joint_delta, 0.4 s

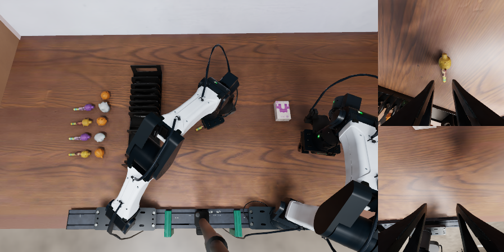R joints -23 84 58 -65 0 -18, 215 -349 121, 0 0 -100, -11 -99 0, 50. L joints -39 129 102 -62 -3 25, 340 -23 64, 6 4 -100, -90 -42 -7, 32. Camera 19 36 899, 34 1 -94, 0 -100 -1

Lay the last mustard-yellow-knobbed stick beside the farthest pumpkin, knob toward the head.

R500500500500500500501 L502538453568502502499
